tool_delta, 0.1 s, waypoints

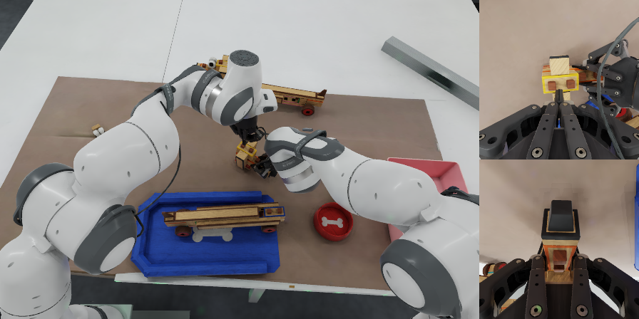R 77 926 538, -55 76 33, -51 1 -86, 32. L 35 824 559, 4 100 0, 81 -4 -58, 1. Camera 975, 2 86 51, 100 -2 0

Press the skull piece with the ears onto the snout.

R499500500500500499468 L504500514504498491499
